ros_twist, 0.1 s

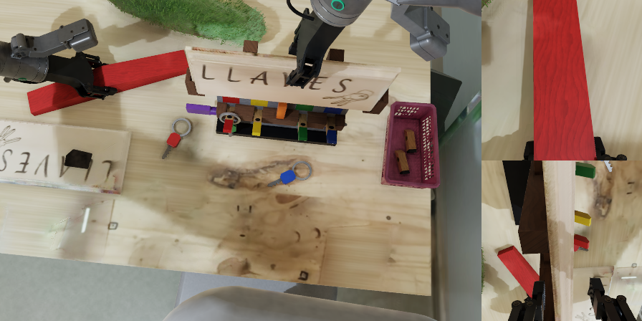R 428 29 297, -3 21 -98, -100 -6 1, 40. L 480 388 24, 29 -57 -76, -89 -46 0, 47. Camera 130 53 841, 27 5 -96, 17 -99 0

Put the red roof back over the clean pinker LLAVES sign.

right_twist: {linear: {x: -0.049, y: -0.105, z: 0.060}, angular: {x: 0.05, y: -0.05, z: -0.21}}
right_gripper: {position: 0.040}
left_twist: {linear: {x: 0.000, y: 0.000, z: 0.000}, angular: {x: 0.00, y: 0.00, z: 0.00}}
left_gripper: {position: 0.035}
